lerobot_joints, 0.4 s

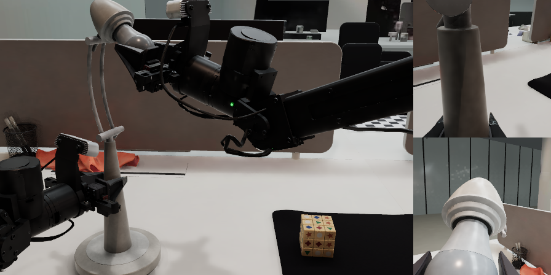R joints 45 96 72 44 -17 5, 334 105 396, 42 85 31, 90 -44 0, 53. L joints -13 87 21 67 19 2, 376 163 162, 85 -53 -1, -53 -85 -1, 31. Camera -300 -37 483, 94 5 -33, 6 -100 0
{"right_j1.pos": 45.3, "right_j2.pos": 96.0, "right_j3.pos": 72.2, "right_j4.pos": 43.5, "right_j5.pos": -17.5, "right_j6.pos": 4.7, "right_grip.pos": 61, "left_j1.pos": -12.7, "left_j2.pos": 86.9, "left_j3.pos": 21.2, "left_j4.pos": 66.7, "left_j5.pos": 19.4, "left_j6.pos": 2.2, "left_grip.pos": 36}

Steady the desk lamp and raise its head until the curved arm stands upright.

{"right_j1.pos": 44.3, "right_j2.pos": 93.1, "right_j3.pos": 68.3, "right_j4.pos": 43.7, "right_j5.pos": -19.0, "right_j6.pos": 4.7, "right_grip.pos": 100, "left_j1.pos": -12.8, "left_j2.pos": 86.7, "left_j3.pos": 20.9, "left_j4.pos": 65.9, "left_j5.pos": 19.3, "left_j6.pos": 2.4, "left_grip.pos": 79}
